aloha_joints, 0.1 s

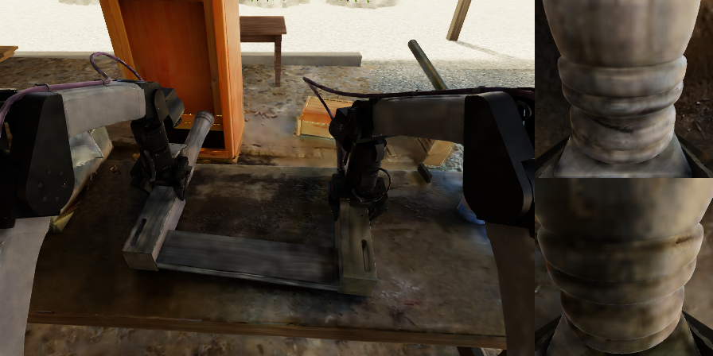R joints 18 126 100 -64 0 24, 403 -181 58, 1 1 -100, -12 -99 -1, 58. L joints -12 132 113 -66 -1 -5, 461 217 72, 10 1 -100, -12 -99 -2, 58. Camera -82 1 555, 78 -1 -63, -1 -100 0
[-0.205, 2.296, 1.976, -1.155, -0.025, -0.082, 0.64, 0.310, 2.191, 1.752, -1.122, -0.004, 0.426, 0.65]

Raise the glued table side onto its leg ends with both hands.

[-0.209, 2.217, 1.988, -1.132, -0.035, -0.114, 0.53, 0.308, 2.123, 1.794, -1.101, 0.054, 0.394, 0.19]
